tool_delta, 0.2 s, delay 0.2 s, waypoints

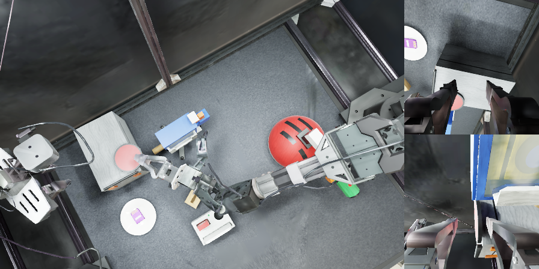R -150 628 50, -87 4 48, 3 100 -3, 39. L -309 561 8, 19 97 17, -69 0 72, 36. Camera 753, 0 99 17, 100 0 0

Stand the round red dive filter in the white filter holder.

R502508502499500498501 L500500499500501501501
